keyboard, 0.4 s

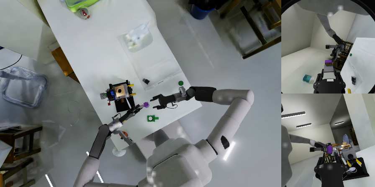R 72 1074 -1, -91 -34 -24, -34 28 90, 38. L -18 1068 -25, 79 -12 60, 27 95 -17, 43. Camera 1318, -1 100 5, 100 1 0

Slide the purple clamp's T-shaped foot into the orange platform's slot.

R> d31 f13 w14 i6 l3 x1 L> d2 x43
